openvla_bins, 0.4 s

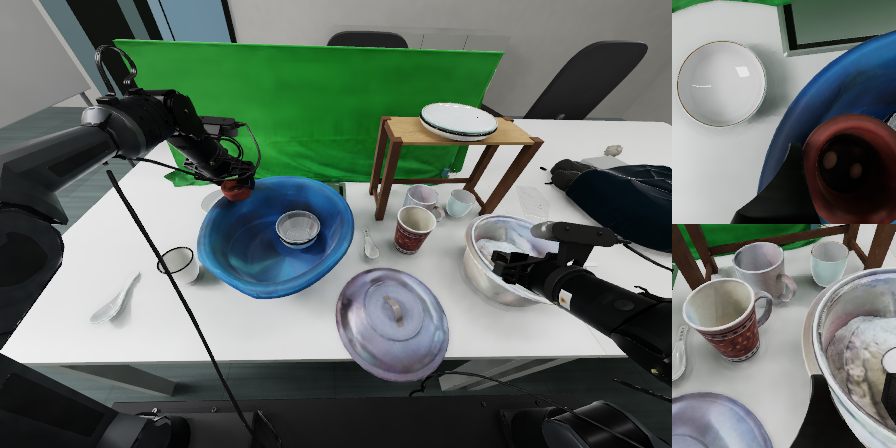R 327 65 426, 2 -21 98, 99 15 1, 39. L -237 -100 537, 4 27 96, 99 11 -7, 69. Camera 527, 3 -68 -73

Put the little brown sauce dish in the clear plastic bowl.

114 107 152 114 134 144 96 158 145 139 128 129 128 70
